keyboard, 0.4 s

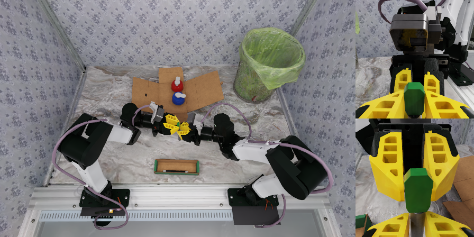R 6 707 353, -95 19 24, 25 3 97, 13. L -10 671 357, 98 -3 -18, -18 -3 -98, 17. Camera 853, -1 87 50, 100 1 0

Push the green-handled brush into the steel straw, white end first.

R> r1 w1 x13 L> a1 r8 s2 z14
